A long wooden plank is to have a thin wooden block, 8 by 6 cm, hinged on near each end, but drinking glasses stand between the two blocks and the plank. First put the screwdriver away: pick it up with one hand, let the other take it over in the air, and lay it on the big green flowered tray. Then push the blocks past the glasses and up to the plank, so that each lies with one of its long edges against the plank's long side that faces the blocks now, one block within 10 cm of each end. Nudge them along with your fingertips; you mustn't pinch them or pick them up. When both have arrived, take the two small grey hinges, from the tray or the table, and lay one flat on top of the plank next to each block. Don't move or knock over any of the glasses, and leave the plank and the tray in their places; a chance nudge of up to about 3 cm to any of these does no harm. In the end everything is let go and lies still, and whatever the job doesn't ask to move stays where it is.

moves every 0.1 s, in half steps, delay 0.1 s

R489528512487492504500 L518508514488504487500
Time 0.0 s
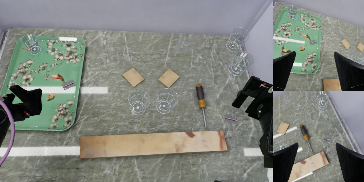C564 R596648318529547583593506464087 L428648317502524597595470506087

R481556523472486507500 L537518530478510477500
R466598538453474511494 L562528549463518460500
R453626550436466514494 L586522562456526446500
R444632554430460513485 L603512565456534436489
R440620555433458511489 L612506565458540433489
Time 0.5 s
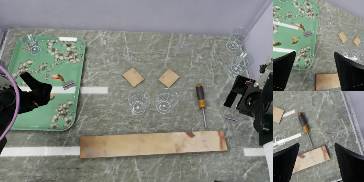C564 R593666324518570569596503472079 L434657326512545588590457510085

R443612552437458508484 L617504560461546429484
R445602550440460504492 L617498558463550428491
R455584544449464502494 L617496560465554428488
R460572535455470499500 L617492560470558427494
R472544519467478500500 L603480555481554433500
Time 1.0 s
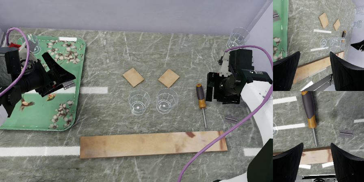C564 R582695335501595530600500495062 L454669341555558560566426511063

R481522513478482500500 L591472544487550440500
R487506506486488499500 L570460528497540453500
R491500504490490500500 L557450521503534462500
R490496500492492498500 L545452511508526471500
R492492500496494499500 L535456507509522477500
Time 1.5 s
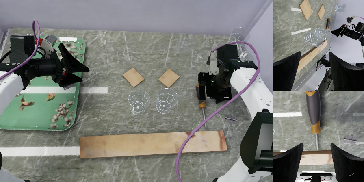C564 R580700337500598520600500501062 L464672348578546542547412510063

R494490499496494499500 L526460503509516484500
R496488501 L520464502509512487500
R496488501 L518464502508510491500
R496488501 L516466501508510491500
R496492499 L516468501507510493500
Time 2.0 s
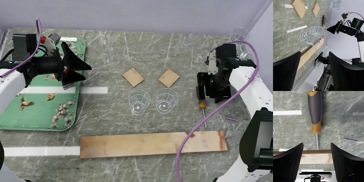C564 R580699337500598519600500502062 L466670349581543539543410507063

R496496497 L512472500505508493500
L509484498503506496500
L502496498
hold
L500504500
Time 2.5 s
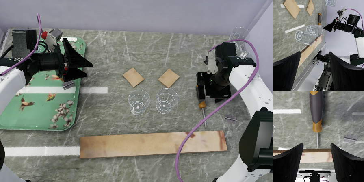C564 R580699337500598518600499504062 L467666349584539537541409503063

L498504498
hold
hold
R498524508
R497548514
R498568518
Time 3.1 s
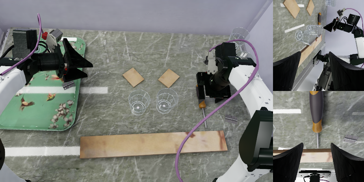C564 R579700338500598518600499504062 L467666349584539537541409504063

R499580516
R500574510
R500560508
R498544508
R499534504
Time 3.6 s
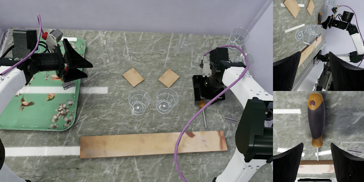C564 R579711341500598518600499504062 L467667348584539537541409503063

R498530498
R499528494
R500524490
R500520490
R500518488
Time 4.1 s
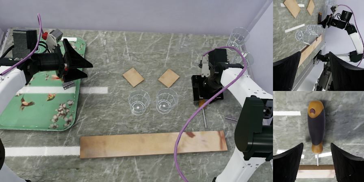C564 R579713342500598519600499504062 L467667348584539537541409503063

R500518488
R500514488
R499508494
hold
hold
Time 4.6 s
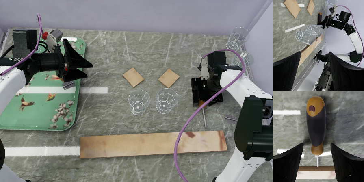C564 R579715340500598518600499504062 L467667349584539537541409503063

hold
hold
hold
R500500498500502500460
R500500498500502500460
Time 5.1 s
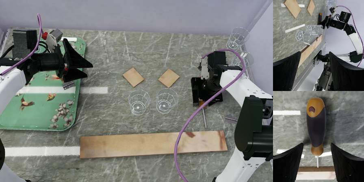C564 R579715341500598519600499504051 L467667349584540537541409503063

R500500500500502500460
R500498500502502500475
R500498500502500500475
R500498500500500500475
R494464501502500502490
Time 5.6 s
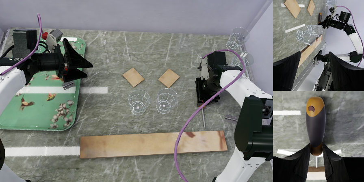C564 R579715340500598518600499504026 L467667349584540537541409503063

R490432500501500504490
R463388501500500512490
R436346506502500521490
R400328513508500534490
R373332501506500544490
R354358485500502553490
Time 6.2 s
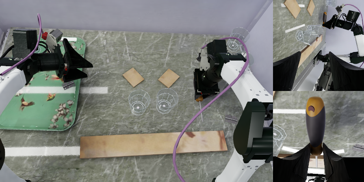C564 R568697343489597520599510504026 L467667349584540537541409503063

R343380479495502558490
R335396480494502562490
R330400485495502564490
R324406494499504567490
R319412499501504569490
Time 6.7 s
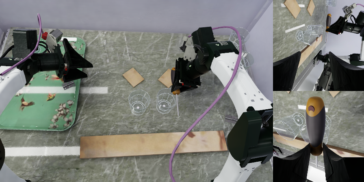C564 R539684340460590514591540502026 L467667349584540537541409503063

R315416508504504572490
R312422512506504575490
R312434512505504576490
R313442510503504576490
R324444516506502575490
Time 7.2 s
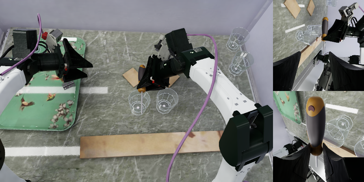C564 R506679338431571514572570497026 L467667349584540537541409503063

R335444522508502571490
R373454526511500559490
R405466526509500547490
R442470523510500534490
R463470521511500527490
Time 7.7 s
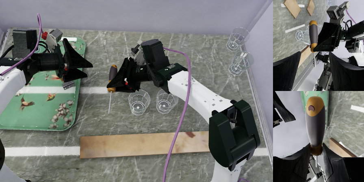C564 R485679339416551516551586495026 L467667349584540537541409503063

R477470514512498521490
R482472509511496516490
R485474505510494512490
R487476504508494510490
R489478502508492510490
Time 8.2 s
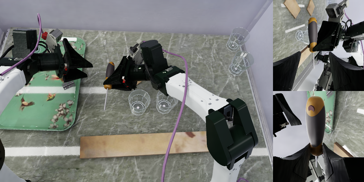C564 R482678341413546519546589495026 L467667349584540537541409503063

R489478502508494510490
R489480502509494508490
R493482505507496505490
R495486503505498503490
R497490504
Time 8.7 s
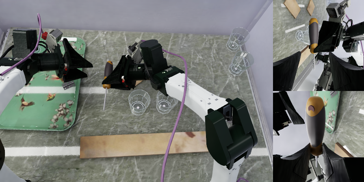C564 R481676341411542517543590498026 L467667349584540537541409503063

R499490504
R499492504
R499492504
R499492504
R499494504
R500496502
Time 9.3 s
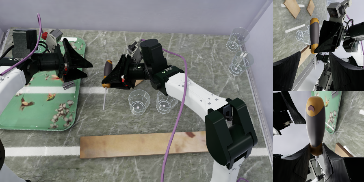C564 R481675341411541518542591499026 L467667349584540537541409503063

hold
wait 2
L524514513
L548526524
L565536531
L570548538
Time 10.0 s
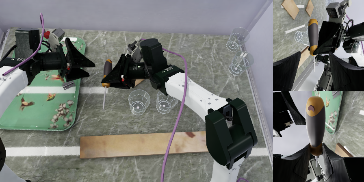C564 R481675341411541518542591499026 L473666349585538537541409500063

L553554541494496499500
L539550542494492501500
L528536536496492501500
L522528531498494500500
L519524528
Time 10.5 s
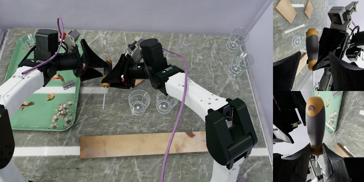C564 R481675341411541518542591499026 L480671353585539536541409502063

L515524525
L514524523
L514522521
L512520521
L512520521
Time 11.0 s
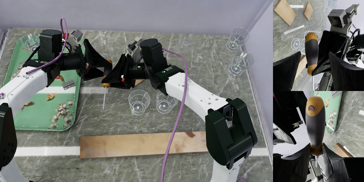C564 R481675341411542518542591499026 L483673354585538537541409502063

L508520520
L508518520
L506516520
L506516520
L507516518498498502460
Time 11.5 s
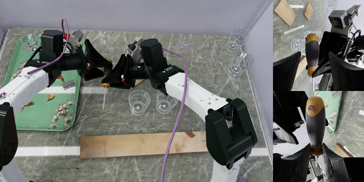C564 R481675341411542518542591499026 L483673354585539537541409502063

L506516520500498502460
L505512515500498502460
L504504513502500500473
R499496496 L502502511502498502473
R497496495 L500500508502498502473
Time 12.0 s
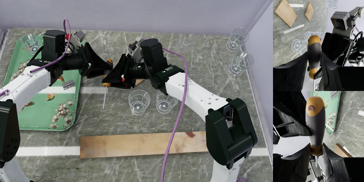C564 R481676342412543519543590498026 L484675356585538536540408503028

R497496493 L499500506
R495496493 L497500504
R495496493 L497500504
R495496493 L497500504
R495496493 L497500504
R497496493 L497500504
R497496493
R495496493
R497498493
R497496493
R497498493
R497498493
R497498493
R497498493500496502529
R497498493500496502529
R497498493500496502527
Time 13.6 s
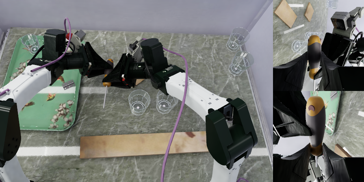C564 R480675340410540515541591500051 L483676358582541540544410504028

R507506514501506496500 L504492489499508494490
R517510528501512494500 L507488483498510491490
R517510528501512494500 L507488483498510491490
R513510525501512494500 L507488483498510491490
R514510523501512494500 L507488483498510491490
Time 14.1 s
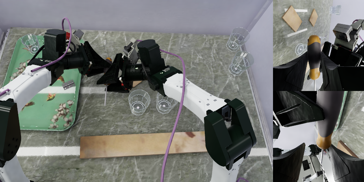C564 R479674338409540513540592501054 L483677358581542541544410504028

R512508521501510496500 L507490485498510491490
R536494515500506492500 L504492489499506494490
R559478510500500488500 L503496495
R583476514505492476500 L478506500500506510490
R595474517508486469500 L454516505500508522490
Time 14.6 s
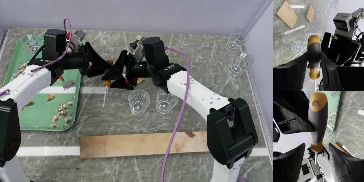C564 R486674344413545518546589500054 L484675356584540537541409503028

R591486514509478463500 L421522509500516539490
R585512504506474458500 L390534511500518551490
R579554503501472451500 L363548503497522565490
R580588506496472446500 L349558489494526574490
R585602513499472441500 L339564480494530584490
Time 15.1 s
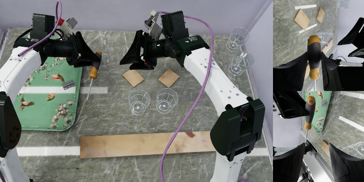C564 R501665354421558520561576520054 L468673364576556534562422491028

R592596518506472440500 L328564472494534591490
R600592530520466439500 L319568466496534593490
R604592539529462436500 L311568465497536595490
R606598550537458436495 L311580467500534594490
R605602557543454437495 L314586473505534591490
